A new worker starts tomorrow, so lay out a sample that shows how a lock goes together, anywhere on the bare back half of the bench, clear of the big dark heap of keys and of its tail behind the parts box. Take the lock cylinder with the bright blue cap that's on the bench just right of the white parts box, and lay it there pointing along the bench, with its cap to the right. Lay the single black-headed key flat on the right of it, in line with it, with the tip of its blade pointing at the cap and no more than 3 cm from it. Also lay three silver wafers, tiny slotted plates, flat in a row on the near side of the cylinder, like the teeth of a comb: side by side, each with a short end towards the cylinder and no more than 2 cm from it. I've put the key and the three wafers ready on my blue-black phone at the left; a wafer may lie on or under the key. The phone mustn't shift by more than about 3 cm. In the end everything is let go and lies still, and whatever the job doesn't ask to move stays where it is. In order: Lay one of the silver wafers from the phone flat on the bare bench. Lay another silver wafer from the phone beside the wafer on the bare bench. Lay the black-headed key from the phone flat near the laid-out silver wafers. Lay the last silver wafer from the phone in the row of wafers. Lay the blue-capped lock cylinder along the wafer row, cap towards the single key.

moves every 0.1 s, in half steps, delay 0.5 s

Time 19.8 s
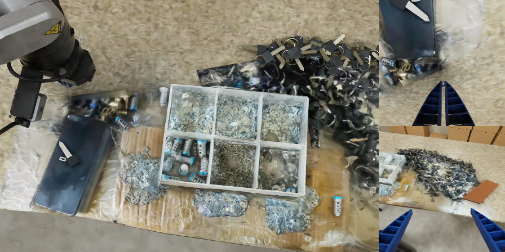C575 R620673235495559581600497508102e582639127 L456710331501600500403501525004e414620283

L499512536498492501496e537524518
L500512527499492498496e529520512
L500510519499494498496e519516509
L501506510e514512506
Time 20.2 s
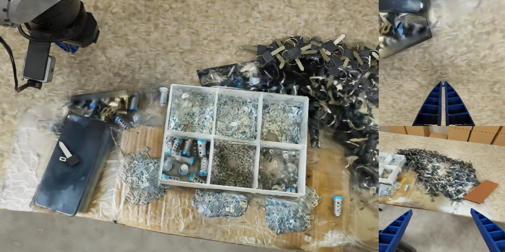C575 R620673235495559581600497508102e582639127 L456712346500600501402500517004e423626290

L501504504e507506502
hold
hold
hold
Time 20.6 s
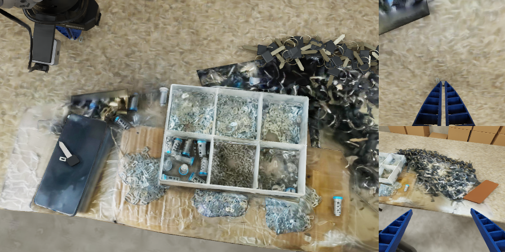C575 R620673235495559581600497508102e582639127 L456714352500600500401500512004e429629293

hold
hold
hold
L500506500
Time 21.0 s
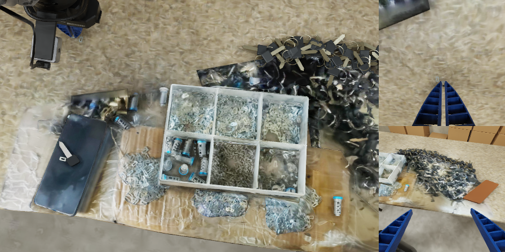C575 R620673235495559581600497508102e582639127 L456715352500600500401500512004e430631293

L499512498
L499516498
L499510498
L499506498
L500506500
L500506500501498502514
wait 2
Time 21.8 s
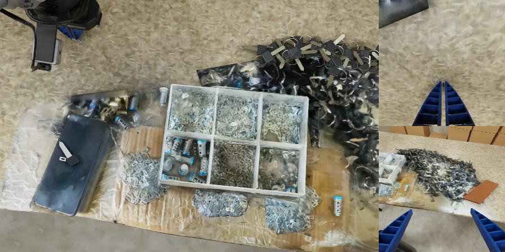C575 R620673235495559581600497508102e582639127 L456717352501600500401501512004e430631293

L500500500500500500492
L500500500500500500491
hold
hold
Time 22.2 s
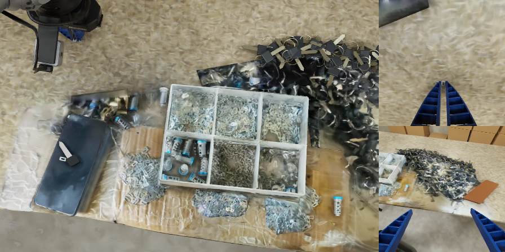C575 R620673235495559581600497508102e582639127 L456718352500600500401500511016e431632293

hold
hold
L500492500
L500484500
